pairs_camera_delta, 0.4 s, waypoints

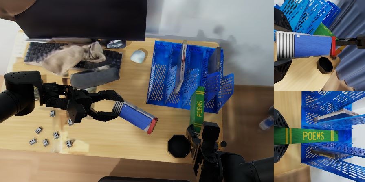R 234 147 940, 8 -34 94, 99 12 -4, 34. L -70 61 910, 84 12 52, -35 86 37, 64. Camera 1071, 0 -34 -94

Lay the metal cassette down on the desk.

R: position x=+0 y=-19 z=+21 rotation rx=+0.3 ry=+0.4 rz=+0.3 grip=-34 | L: position x=+0 y=+0 z=+0 rotation rx=+0.0 ry=-0.1 rz=+0.0 grip=-41
